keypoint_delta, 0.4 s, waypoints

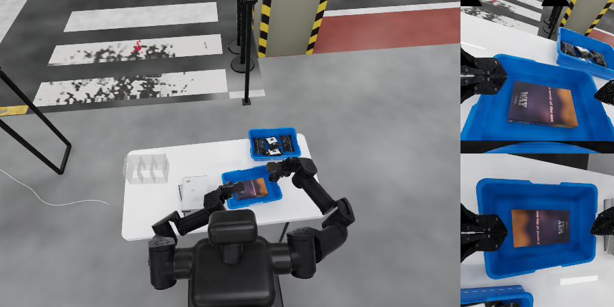R 217 1330 693, -32 94 8, -12 -13 98, 0. L -25 1331 657, 14 75 65, 31 59 -75, 0. Camera 1443, -2 84 55, 100 2 0

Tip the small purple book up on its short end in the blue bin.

R490543500519505503518505502 L514544499482503498483502498
